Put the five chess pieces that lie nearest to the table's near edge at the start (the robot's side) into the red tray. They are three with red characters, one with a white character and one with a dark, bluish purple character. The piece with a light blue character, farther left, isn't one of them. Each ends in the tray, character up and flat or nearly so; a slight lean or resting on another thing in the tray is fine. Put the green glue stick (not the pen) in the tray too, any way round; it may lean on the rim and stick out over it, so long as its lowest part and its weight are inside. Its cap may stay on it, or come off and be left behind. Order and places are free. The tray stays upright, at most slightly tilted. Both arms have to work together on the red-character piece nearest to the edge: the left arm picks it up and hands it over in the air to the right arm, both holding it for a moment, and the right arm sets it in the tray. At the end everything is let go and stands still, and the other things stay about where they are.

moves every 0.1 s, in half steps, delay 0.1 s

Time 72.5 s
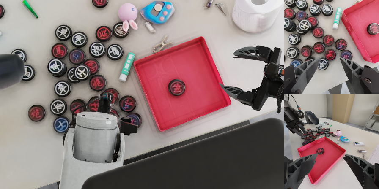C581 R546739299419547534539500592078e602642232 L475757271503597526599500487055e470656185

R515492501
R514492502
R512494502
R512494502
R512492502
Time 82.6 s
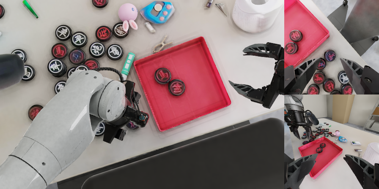C581 R551736300419547534539500592078e605640232 L488758270524597490462500408056e434657219

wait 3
L504518501500508500500
L508536501500516500500
L507536498498510499500
L506530496
L503520497
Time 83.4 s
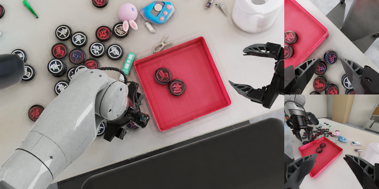C581 R551736300419547534539500592078e605640232 L489763271524597489455500411056e437657222

L505512497
L503506499500500500475
L503502499500500500475
L503502499500500500487
L503502499500500500490
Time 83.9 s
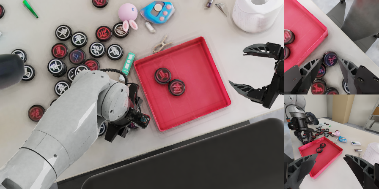C581 R551736300419547534539500592078e605640232 L490765271524596488455500410042e438657223

L503500499500500500490
L501500498500500500490
L501482498
L501460498
L525436506
L553418513
L544446512
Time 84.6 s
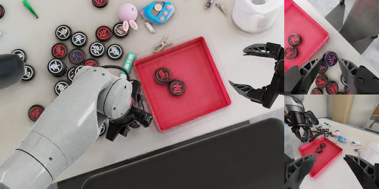C581 R551736300419547534539500592078e605640232 L492756271522597488456499410042e436657222

L517482507
hold
hold
L496500499
L496500499
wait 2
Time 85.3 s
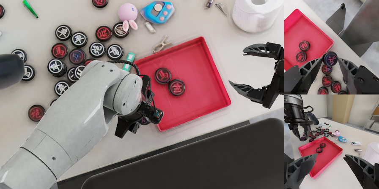C581 R551736300419547534539500592078e605640232 L496752272524596489455500411042e437657223

hold
L529506509
L555512518
L570510518
L563516518500502500490
L565520521
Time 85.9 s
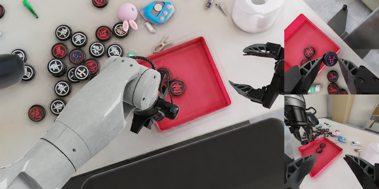C581 R551736300419547534539500592078e605640232 L507754275523597488455500411042e445658227

L567522522
L542514512
L537524510
L544542514500502500490
L539530508
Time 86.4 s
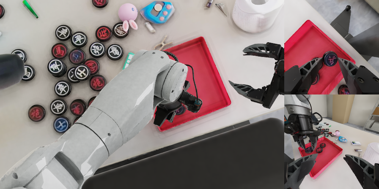C581 R551736300419547534539500592078e605640232 L520760279524597488455500411042e458658234

L510520501
L497518501
L500512500
L504504501
L504502501500500500514
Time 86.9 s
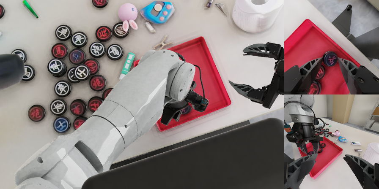C581 R551736300419547534539500592078e605640232 L522764280523597488454500411042e465656238

L506500502500500500512
L504500501501500498507
hold
hold
hold
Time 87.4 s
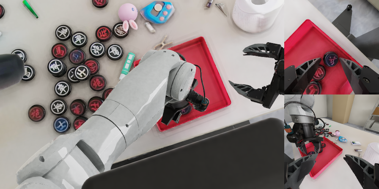C581 R551736300419547534539500592078e605640232 L523765280523597488454500411053e464656238

L502480501
L502460501
L477434493500500500513
L452418485500500500513
L469450492503500499506
L498484499
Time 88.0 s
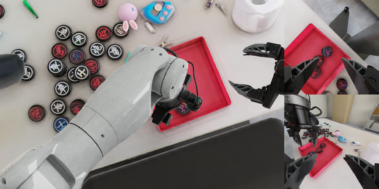C581 R551736300419547534539500592078e605640232 L516752279522597488454499411065e454658233

L506498496
L503500497
hold
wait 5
L471502493499488496493
L442504485499478489493
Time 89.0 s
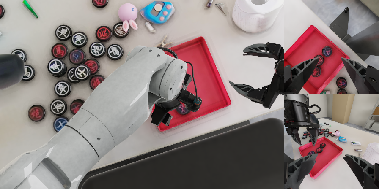C581 R551736300419547534539500592078e605640232 L516750279524596489455501411064e451658230

L436506484499478491500
L446502485499478491500
L444502484498476487500
L438506484499478491500
L438504484499478491500
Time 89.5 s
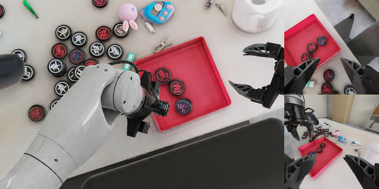C581 R551736300419547534539500592078e605640232 L501752274535594494475503403059e438658218

L440502485500474487500
L437506486499476491500
L440506483499478489500
L435506485500476487500
L434510483499478491500
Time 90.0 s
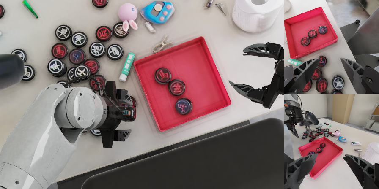C581 R551736300419547534539500592078e605640232 L486753271545589502497504400059e430655206

L438510484499478491500
L440510483497476491500
L440510483498478493500
L463506490499488496500
L471510491499490496500
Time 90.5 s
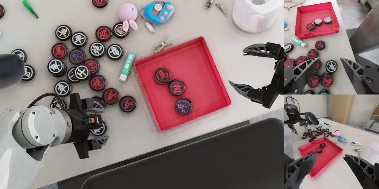C581 R551736300419547534539500592078e605640232 L472755267551585510516502401059e425651198

L474510496500488494500
L471512491499488496500
L477510495499492497500
L481508494499494497500
L484506497499494497500
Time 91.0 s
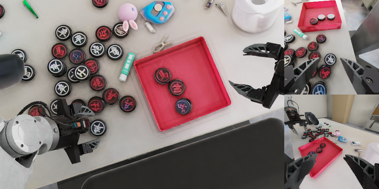C581 R551736300419547534539500592078e605640232 L467757266554583515525501403059e424650196

L486506498499494497500
L488504498
L488504498501496498500
L488504498501494498500
L490504497
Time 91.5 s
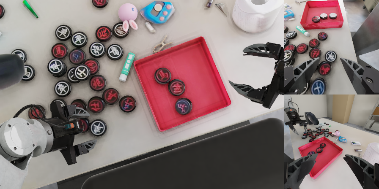C581 R551736300419547534539500592078e605640232 L464758265555582517529500404059e424650196

L494502498
hold
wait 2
L507514504
L517530506
L523530507
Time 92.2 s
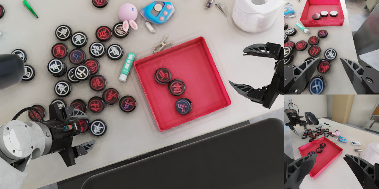C581 R551736300419547534539500592078e605640232 L464761265554582517531500405059e425651197

L518524508
L510516507
L508508507
L503504505500502500473
L503500505501502498473
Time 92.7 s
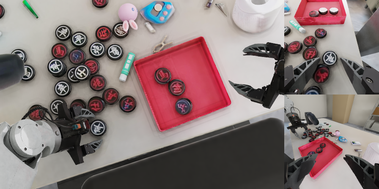C581 R551736300419547534539500592078e605640232 L467766266554582517531500405052e429654200

L501500503502500501486
L502500501500500500490
L502500501500500500490
L502500501500500500490
L502480501
L502460501
